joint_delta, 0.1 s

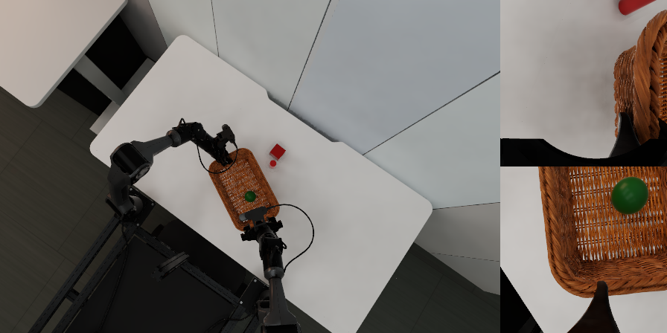R joints 31 86 -38 10 32 -24, 213 -123 178, 21 27 -94, 80 -61 0, 64. L joints -19 119 -66 -49 45 47, 354 107 109, 3 -58 -81, -41 -75 52, 13. Camera 213 -84 1403, 12 8 -99, 55 -83 0

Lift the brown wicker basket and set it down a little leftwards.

R498482513502499502501 L500500500500500500487
